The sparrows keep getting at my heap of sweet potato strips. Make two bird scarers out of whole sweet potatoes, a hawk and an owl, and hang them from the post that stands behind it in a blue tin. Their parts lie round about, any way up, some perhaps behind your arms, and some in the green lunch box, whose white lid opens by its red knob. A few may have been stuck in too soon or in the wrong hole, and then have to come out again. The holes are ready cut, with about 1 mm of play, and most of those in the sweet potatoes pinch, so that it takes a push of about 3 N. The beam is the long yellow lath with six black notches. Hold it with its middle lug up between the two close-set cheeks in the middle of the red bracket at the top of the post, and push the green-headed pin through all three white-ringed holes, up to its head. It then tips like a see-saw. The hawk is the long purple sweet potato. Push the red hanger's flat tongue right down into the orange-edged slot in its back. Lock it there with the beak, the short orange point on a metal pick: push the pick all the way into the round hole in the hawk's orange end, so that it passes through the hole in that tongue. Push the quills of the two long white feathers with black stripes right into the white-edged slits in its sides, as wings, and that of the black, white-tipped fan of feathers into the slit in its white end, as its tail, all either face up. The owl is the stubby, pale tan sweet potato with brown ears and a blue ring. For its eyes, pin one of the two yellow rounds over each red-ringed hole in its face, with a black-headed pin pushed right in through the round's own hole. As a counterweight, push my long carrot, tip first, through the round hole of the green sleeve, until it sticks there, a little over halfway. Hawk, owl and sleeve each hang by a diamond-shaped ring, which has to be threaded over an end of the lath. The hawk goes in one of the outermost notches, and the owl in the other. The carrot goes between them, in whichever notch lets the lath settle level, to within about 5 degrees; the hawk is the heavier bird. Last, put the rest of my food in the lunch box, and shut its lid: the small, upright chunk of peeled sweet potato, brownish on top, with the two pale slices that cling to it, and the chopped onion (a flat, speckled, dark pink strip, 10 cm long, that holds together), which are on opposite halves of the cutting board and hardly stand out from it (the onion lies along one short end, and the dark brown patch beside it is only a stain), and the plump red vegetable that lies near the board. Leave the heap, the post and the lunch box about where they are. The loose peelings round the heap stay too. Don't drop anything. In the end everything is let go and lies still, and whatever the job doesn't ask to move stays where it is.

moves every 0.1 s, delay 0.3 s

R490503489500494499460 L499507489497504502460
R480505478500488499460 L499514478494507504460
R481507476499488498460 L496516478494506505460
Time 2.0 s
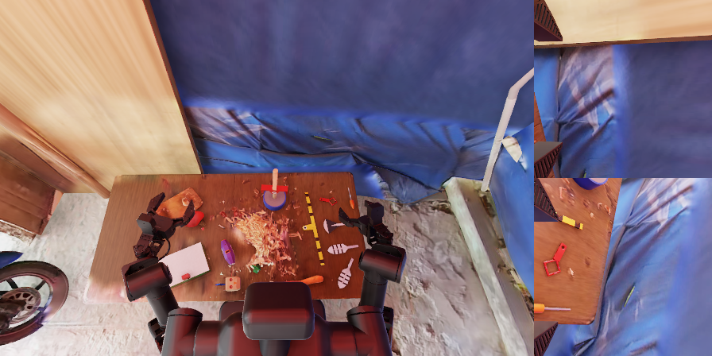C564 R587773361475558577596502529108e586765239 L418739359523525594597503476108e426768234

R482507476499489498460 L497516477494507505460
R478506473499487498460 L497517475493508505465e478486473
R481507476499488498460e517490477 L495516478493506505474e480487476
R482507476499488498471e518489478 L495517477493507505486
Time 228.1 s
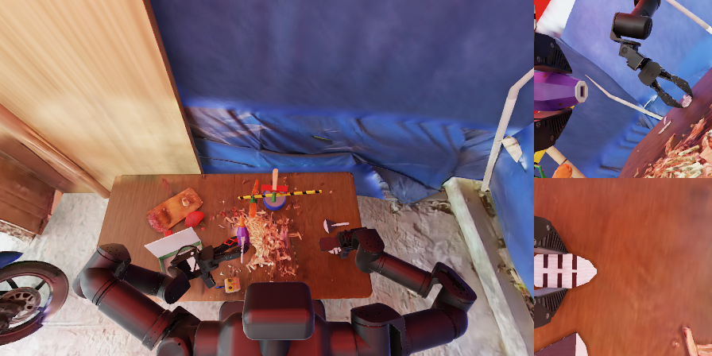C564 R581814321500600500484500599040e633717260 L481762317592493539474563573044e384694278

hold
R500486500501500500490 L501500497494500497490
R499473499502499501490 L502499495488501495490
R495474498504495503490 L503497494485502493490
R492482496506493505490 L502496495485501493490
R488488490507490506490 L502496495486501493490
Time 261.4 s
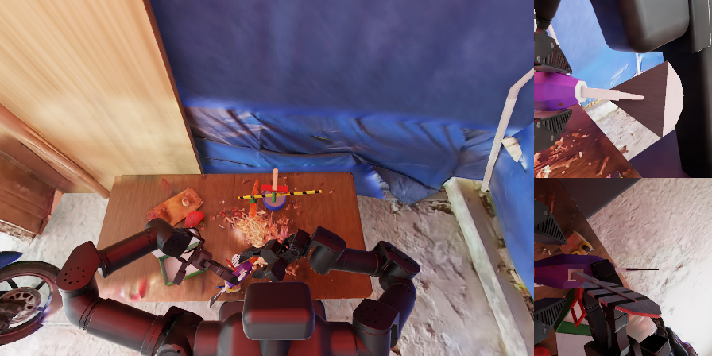C564 R480763292433572480434457562065e607737283 L474766282582539459477589539044e379688268

R497503498
R497503499
R496503499
R497502499500500500460
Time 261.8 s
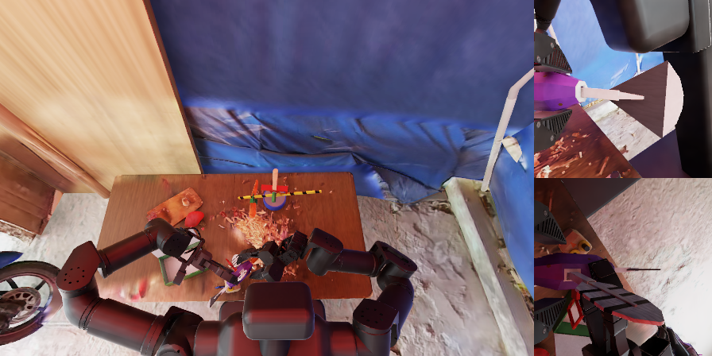C564 R478765292434572480434456561065e605738283 L474766282582539459477589539044e379688268

R499501499500500500460
R500500500500500500460
R500500500500500500460
R500500500500500500460
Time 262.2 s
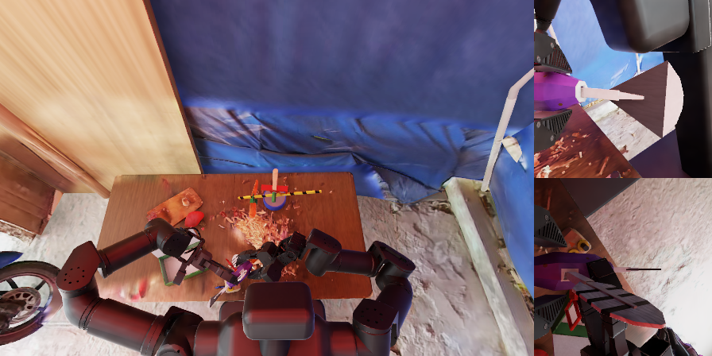C564 R477766292434572480434456561051e604739284 L474766282582539459477589539044e379688268

R500500500500500500460
hold
hold
hold
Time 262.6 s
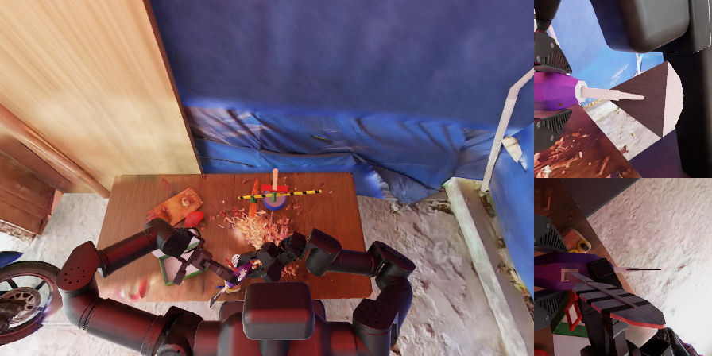C564 R477766292434572480434456561044e604739284 L474766282582539459477589539044e379688268

hold
L500500500500500500516
L500500500500500500516
L500500500500500500515
L499501500500500501507
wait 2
